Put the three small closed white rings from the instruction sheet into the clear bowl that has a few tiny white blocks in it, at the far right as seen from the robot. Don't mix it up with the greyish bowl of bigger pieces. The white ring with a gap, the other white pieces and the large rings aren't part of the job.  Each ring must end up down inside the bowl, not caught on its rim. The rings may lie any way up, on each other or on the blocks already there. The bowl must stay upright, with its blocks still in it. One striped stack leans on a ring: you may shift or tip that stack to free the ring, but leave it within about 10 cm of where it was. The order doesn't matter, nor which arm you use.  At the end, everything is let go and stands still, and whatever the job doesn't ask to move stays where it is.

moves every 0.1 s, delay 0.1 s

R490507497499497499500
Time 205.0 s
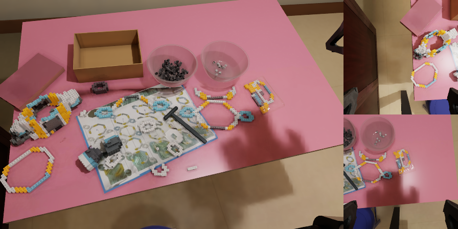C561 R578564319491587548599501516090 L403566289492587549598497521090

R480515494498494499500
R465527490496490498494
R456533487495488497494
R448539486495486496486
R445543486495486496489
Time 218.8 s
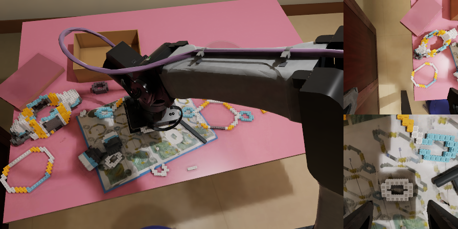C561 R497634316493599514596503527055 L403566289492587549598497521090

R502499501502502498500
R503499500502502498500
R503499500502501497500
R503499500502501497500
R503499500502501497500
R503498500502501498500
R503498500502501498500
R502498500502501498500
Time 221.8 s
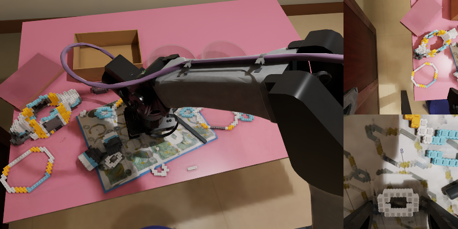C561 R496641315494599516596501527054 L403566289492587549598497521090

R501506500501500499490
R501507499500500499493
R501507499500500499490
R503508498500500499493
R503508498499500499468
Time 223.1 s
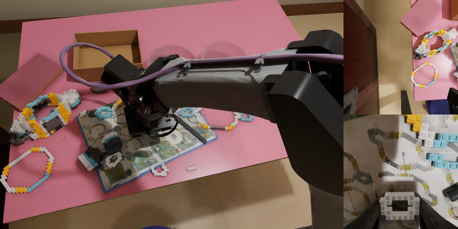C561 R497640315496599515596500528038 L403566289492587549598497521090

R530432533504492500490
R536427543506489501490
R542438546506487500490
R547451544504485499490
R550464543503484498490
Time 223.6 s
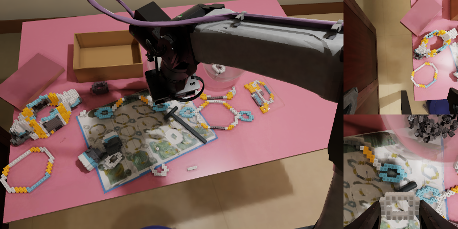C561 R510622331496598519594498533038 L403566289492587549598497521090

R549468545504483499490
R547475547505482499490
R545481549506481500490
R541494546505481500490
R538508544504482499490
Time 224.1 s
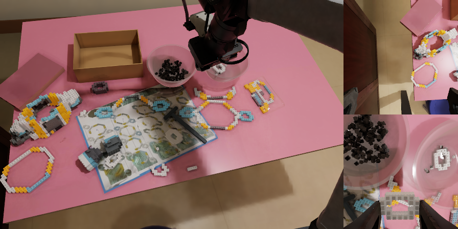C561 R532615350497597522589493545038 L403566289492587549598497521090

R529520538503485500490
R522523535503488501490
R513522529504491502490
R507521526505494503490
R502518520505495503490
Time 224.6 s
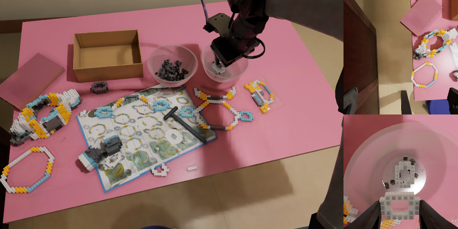C561 R547628363497598521583491554038 L403566289492587549598497521090

R500518515504496503490
R498516508503497503490
R499514506502498503490
R499508504501499503490
R498502505501499503490
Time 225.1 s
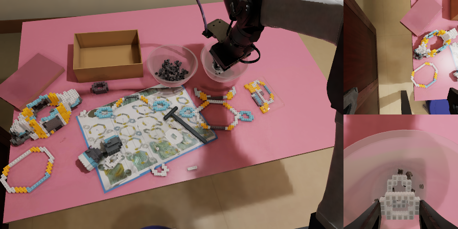C561 R547634365495597523582490556038 L403566289492587549598497521090

R499500504
R499499503
R499499503
R499499503
R499499503
R499499503
R499499503
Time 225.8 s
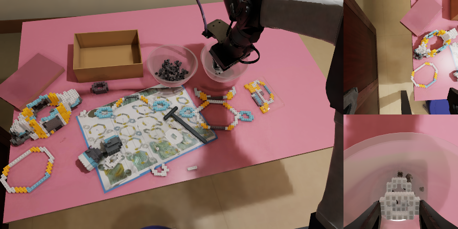C561 R547634366495597523582491556038 L403566289492587549598497521090

R499499502
R498499501
R499499501
R499499501
hold
R499499501501500500514
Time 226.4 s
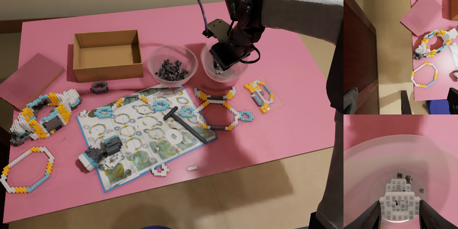C561 R546634366493597524582492557038 L403566289492587549598497521090

R499499501501500500514
R499499500500500500512
hold
hold
hold
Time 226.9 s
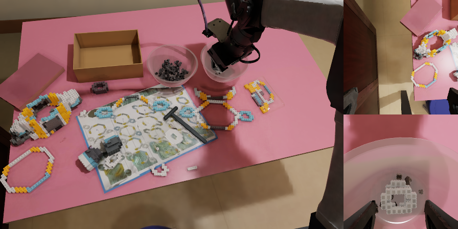C561 R546634367493597524582492557050 L403566289492587549598497521090

R499487497
R498474495
R490458485
R482442477
R470437464503497502500
R462439455504495503500
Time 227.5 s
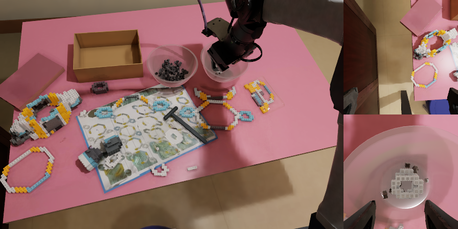C561 R542625361493597521581493559050 L403566289492587549598497521090

R460455446502494503500
R460472441500494503500
R459485441499494503500
R458488443500494503500
R457489447501495505500
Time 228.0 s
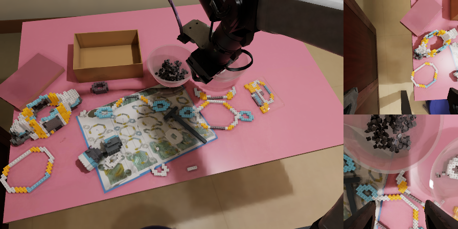C561 R525617338488597519572495569050 L403566289492587549598497521090

R456490450503495506500
R456493451503496506500
R454496452503496507500
R454499455503496507500
R455502457504496507500
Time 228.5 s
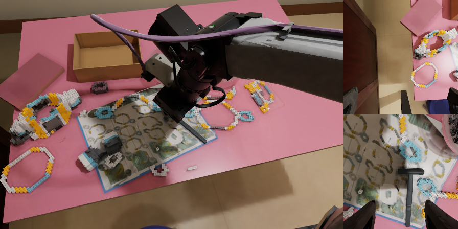C561 R507620315483597515562499578050 L403566289492587549598497521090

R458503461504497507500
R460504465504498507500
R463507471503499507500
R467511476503501505500
R472517481503502503500
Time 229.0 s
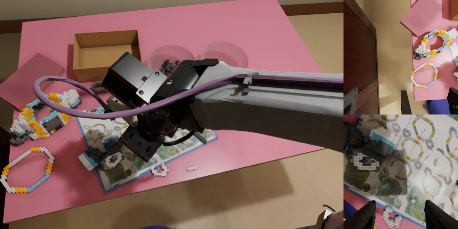C561 R490624299475596513555503584050 L403566289492587549598497521090

R477519484502503501500
R482517489502504501500
R484515494503505502500
R487510499503504502500
R490508502503504502500
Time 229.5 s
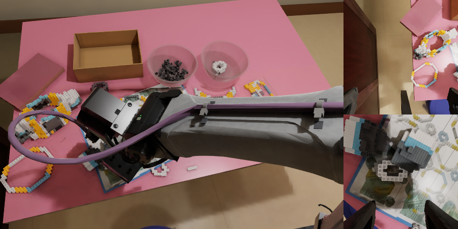C561 R483632293475596513555503584050 L403566289492587549598497521090

R494504503503503501500
R496500504503503501500
R497497503503502501500
R497497502503502501500
R497497502503502501500
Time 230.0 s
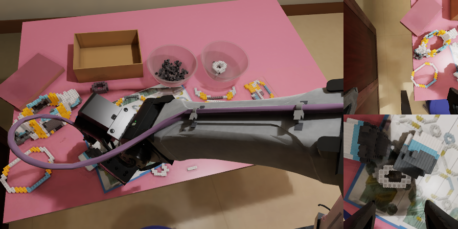C561 R483634293475596513556503583050 L403566289492587549598497521090

R497497502503502501500
R497497502503502501500
R498497502503502501500
R498497502
R499497502
R499498501
R499498501
R499498501
R499498501
R499498501
R500498501
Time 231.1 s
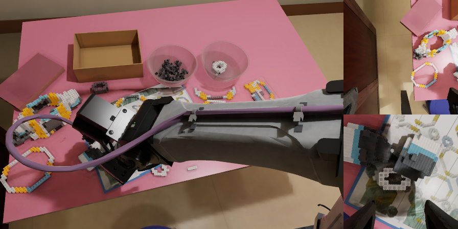C561 R482633293475595516557502582050 L403566289492587549598497521090

hold
hold
hold
hold
R498505500
R496511500500501500500
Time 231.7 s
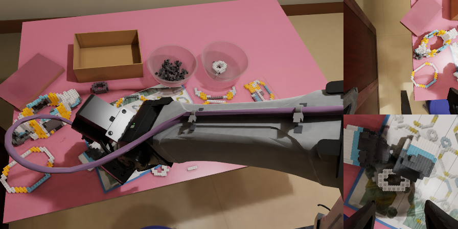C561 R482633293474595517557501582050 L403566289492587549598497521090

R494516499500502500500
R494521499
R495520499499503499500
R495518500
R496513501
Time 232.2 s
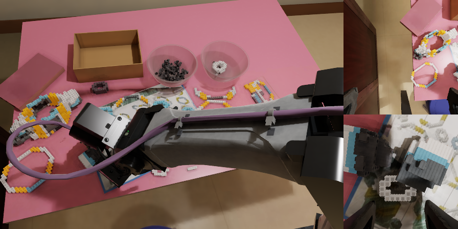C561 R480638293475595517559501581050 L403566289492587549598497521090

R497510501
R498508501
R499508500
R501508500500500500493
R502508499500500499493
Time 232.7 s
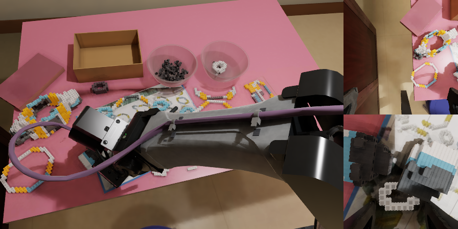C561 R479640294474595518560502580048 L403566289492587549598497521090

R502508498500500499490
R503509498499500498493
R504509498499500498468
R505509498499500498470
R505509498499500498472
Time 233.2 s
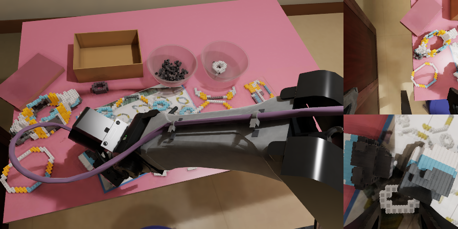C561 R478640294473594519560502580038 L403566289492587549598497521090

R505508498499500498472
R505508498498500497472
R506504497498500497490
R506500497
R511498494
R515496490498500497490
R521491486498500497490
R525486483
R522474489
R517463497
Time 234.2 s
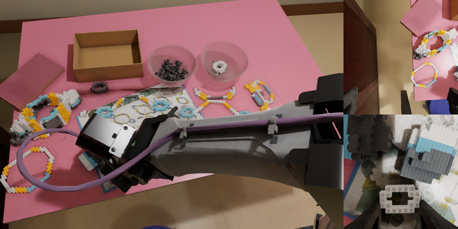C561 R485639289476596517560501580038 L403566289492587549598497521090

R521452513
R530448525501500499490
R539451539501500497490
R542455545501499496490
R544463547501497494490
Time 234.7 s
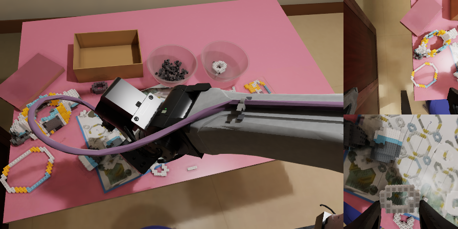C561 R495623301478595521564498577038 L403566289492587549598497521090

R545469546500495494490
R545474546500494494490
R544476547501494495490
R543480548501494495490
R542484549501493495490
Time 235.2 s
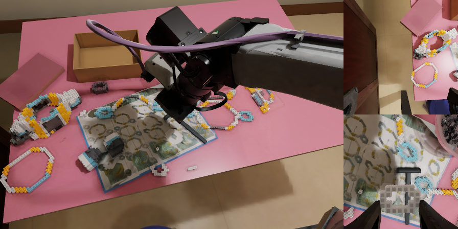C561 R512615321485596523566492575038 L403566289492587549598497521090

R541492550500493494490
R542500550498493494490
R541507549498494494490
R540509549498494494490
R536512546499494496490
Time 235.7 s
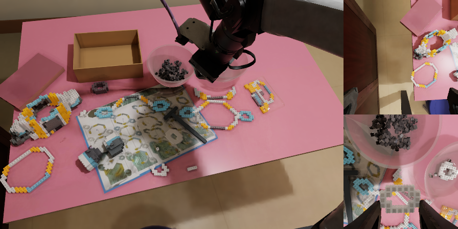C561 R532614346493596526565485574038 L403566289492587549598497521090

R533515545499494497490
R528519538499494498490
R523521536499494500490
R516524528499494501490
R511525524500495502490
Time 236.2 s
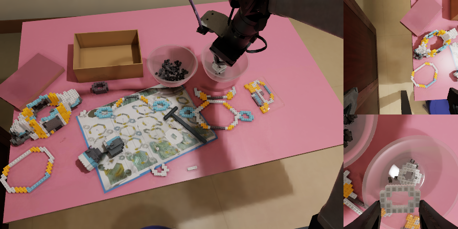C561 R545622362497597524564483575038 L403566289492587549598497521090

R506523517500495503490
R502521513501496503490
R499516510501496503490
R498515506500497503490
R499513501499497503490
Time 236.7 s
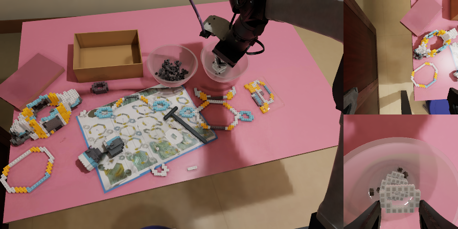C561 R547629367496596526562482576038 L403566289492587549598497521090

R500512499498498502490
R501509498497498502490
R500507499498498502490
R500507498497498502490
R501507498498498502490
R501507498497498502490
R501507498497498502490
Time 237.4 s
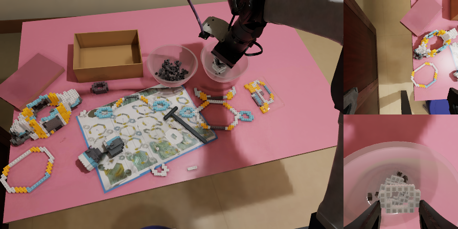C561 R546630367496596527562481577038 L403566289492587549598497521090

R501507497497499502490
R500507497497499502490
R500507497497499502490
R500507497497499502490
R501507497497499502490
R501507497497499502490
R501507497497499501490
R501506498498499501490
R500506498
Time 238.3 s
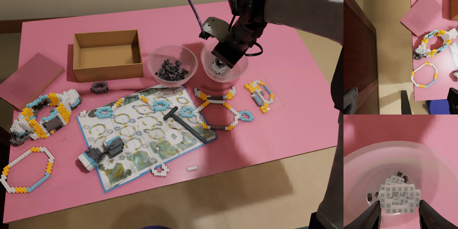C561 R546631367495596526562482577038 L403566289492587549598497521090

R500505498
R500505498
R500505498
R501505497
R500505498
R500505498
R501505498
R501504498
R501504498
R501504498
R501504498498499501514
R501504498498499501514
R500503498499499500512
R500502499
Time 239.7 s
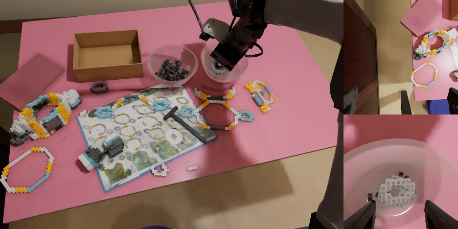C561 R547631367494597525561484577051 L403566289492587549598497521090

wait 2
R500489497
R500478495
R502461490
R502443488
R502431488503500501500
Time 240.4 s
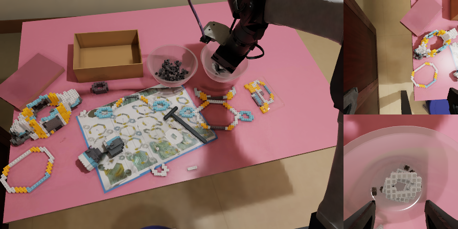C561 R548630363496598520561487578051 L403566289492587549598497521090

R502427489505500502500
R502440488504500502500
R502456487
R502471490
R501478495
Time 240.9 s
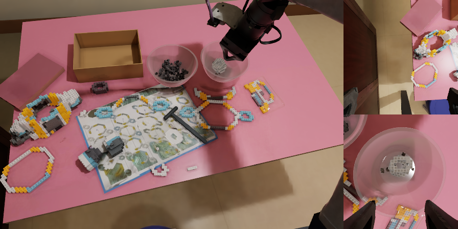C561 R548615360495597522561486578051 L403566289492587549598497521090

R500478499503500501500
R500477501504500501500
R499477501504500501500
R499477502505500501500
R499477502505500501500
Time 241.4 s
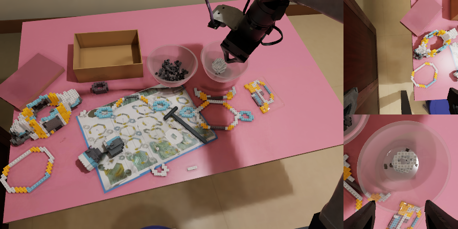C561 R549615359495598520561487578051 L403566289492587549598497521090

R499477503505500501500
R499477503505500501500
R499477503505500501500
R499477503505500501500
R499477503505500501500
R499478502505500501500
R500483501503500501500
R500492500
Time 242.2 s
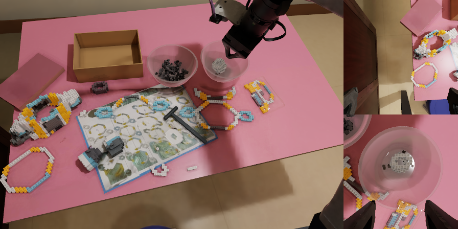C561 R549610360494597524561485578051 L403566289492587549598497521090

hold
R500503499
R500502499
R500502500
R500502500
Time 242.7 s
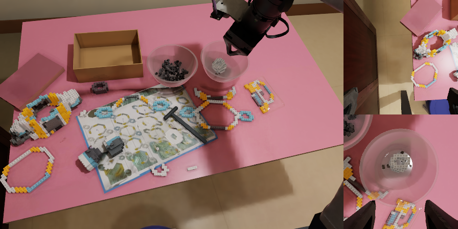C561 R549609359494597524561484578051 L403566289492587549598497521090

R500502500
R500502500
R500502500
R500502500
R500502500
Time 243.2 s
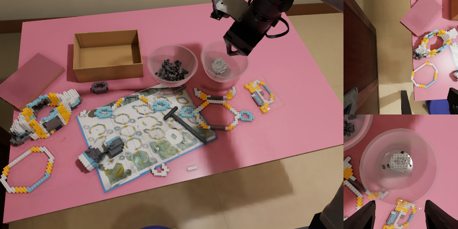C561 R549609359494597524561484578051 L403566289492587549598497521090

R500502500
R500502500
R500502500
R500502500
R500502500
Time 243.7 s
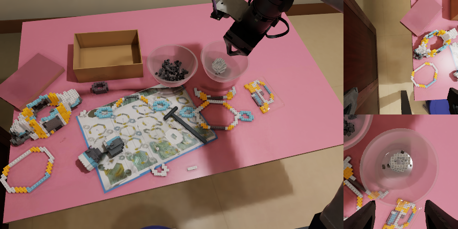C561 R549609359494597524561484578051 L403566289492587549598497521090

R500502500
R500502500
R500502500
R500502500
R500502500
done
